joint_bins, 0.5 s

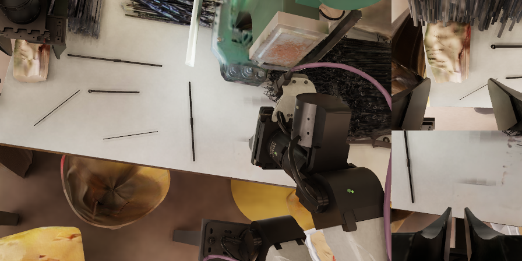R joints 16 42 35 -47 4 5, 185 -268 108, 59 9 -81, 16 -99 1, 17. L joints -23 106 77 -53 -1 -30, 304 164 57, 13 -3 -99, 12 -99 4, 80. Camera 3 -16 703, 29 -21 -94, 10 -96 24

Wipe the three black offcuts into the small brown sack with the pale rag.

128 128 128 128 128 128 53 128 129 127 128 128 129 237
